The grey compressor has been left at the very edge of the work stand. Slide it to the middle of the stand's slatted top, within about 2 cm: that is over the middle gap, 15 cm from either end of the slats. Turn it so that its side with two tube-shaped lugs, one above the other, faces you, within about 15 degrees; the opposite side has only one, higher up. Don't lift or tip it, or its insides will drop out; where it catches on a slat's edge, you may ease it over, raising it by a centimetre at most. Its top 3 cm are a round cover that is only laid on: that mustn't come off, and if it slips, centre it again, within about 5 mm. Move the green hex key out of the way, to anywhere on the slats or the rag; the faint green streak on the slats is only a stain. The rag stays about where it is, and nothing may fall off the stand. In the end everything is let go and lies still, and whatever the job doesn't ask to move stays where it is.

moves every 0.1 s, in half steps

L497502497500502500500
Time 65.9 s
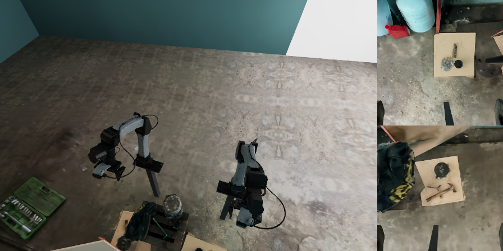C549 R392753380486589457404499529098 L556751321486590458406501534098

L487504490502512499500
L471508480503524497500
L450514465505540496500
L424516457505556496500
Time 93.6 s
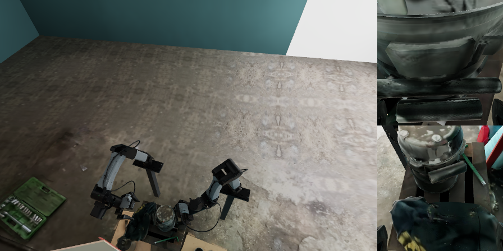C549 R423790349575565486483499401093 L476820349417552480476500597094

hold
hold
hold
L498500501500500500460
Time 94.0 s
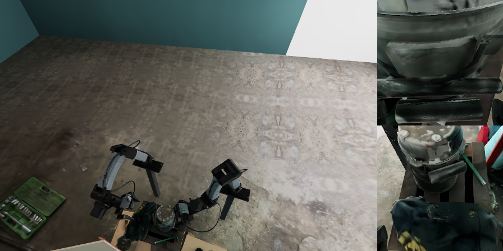C549 R423790349575565486483499401093 L476820349417552480476500597084

L500500500500500500460
L500500500500500500460
L501500497498500501460
L501500497498500501460
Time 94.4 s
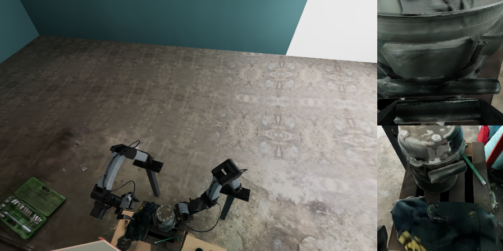C549 R423790349575565486483499401093 L476820349417552480477499597068

L499500498498500501460
L497494484497484503490
L493488470495468509490
L486486467496456511490
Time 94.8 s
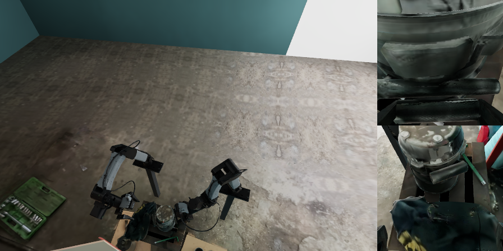C549 R423790349575565486483499401093 L475820349418552477473499596068

L480484465495446513490
L476484469496440511490
L473486473497436508490
L471486473499436507490
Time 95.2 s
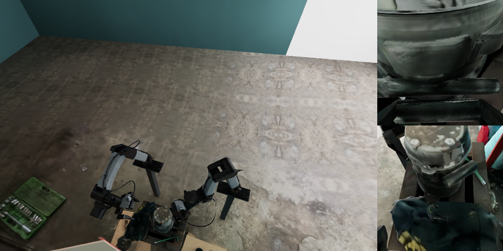C549 R423790349575565486483499401093 L470820350424550459453500588068

L470486476499438507490
L471488480499438507490
L473488483500440509490
L476488484501440508490
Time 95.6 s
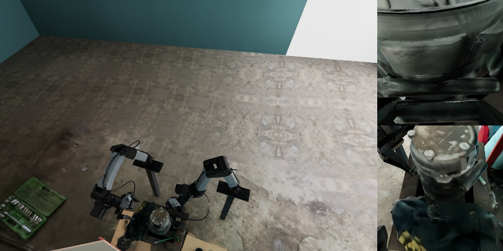C549 R423790349575565486483499401093 L464820351436550441433501574067

L479490487501440506490
L482492488501440506490
L485492487501440506490
L489494485498440505490
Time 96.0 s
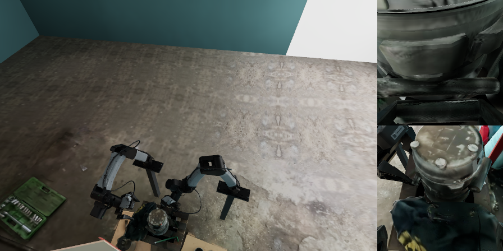C549 R423790349575565486483499401093 L459820352450550429419501558067

L494494485498440505490
L504494483497452503490
L510496483497454503490
L512496484497454503490
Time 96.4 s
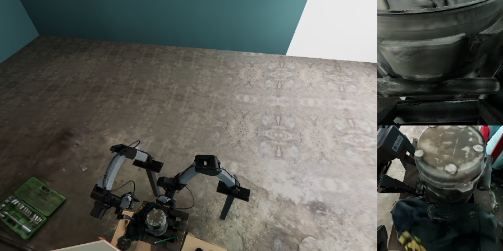C549 R423790349575565486483499401093 L454820352466550420408502540067

L517496484495460504490
L523496483495464502490
L526498484495466502490
L526500489497476499490
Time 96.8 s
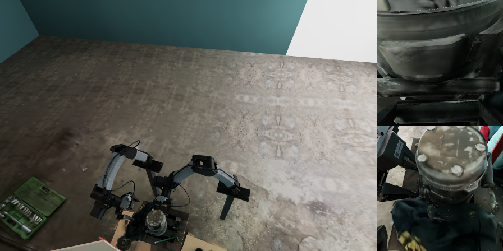C549 R423790349575565486483499402093 L452820353475550417404502529067

L525502493501486497490
L527502497502492495490
L526502495502492495528
L526502495502492495528
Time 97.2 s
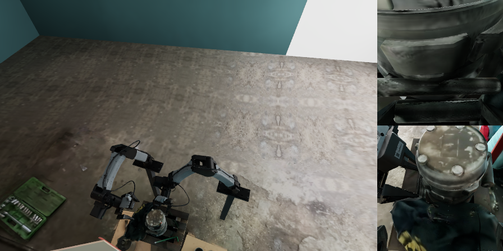C549 R423790349575565486483499402093 L452820353477550417404501528070

L524502496502494495524
L522500495499496494500
L520500496499498492500
L520500496500498491500
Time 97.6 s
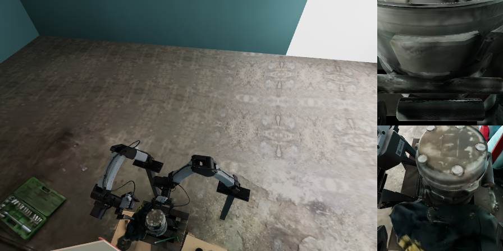C549 R423790349575565486483499402093 L453820353477551417403499526094

L520500496500498491500
L520500496500498491500
L520500496500498489500
L520500496500498489500
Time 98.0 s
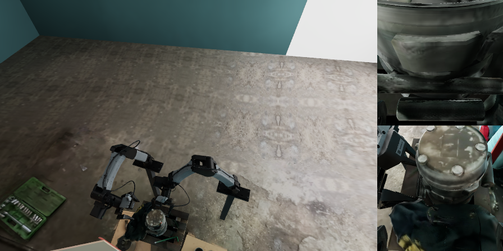C549 R423790349575565486483499402093 L453821353477551417403499525094

L520498496500498489500
L520498496498500490500
L518498496498500490500
L518498496498500490500
L520498496498500490500
L520498496498500490500
L518498496498500490500
L520498496500500489500
L520498496500500489500
L520498496498500490500
L520498496498500490500
L520498496498500490500
L520498496500500489500
L520498496500500489500
L520498496498500490500
L520498496498500490500
L520498496498500490500
L527486517498500490500
L534472537500500489500
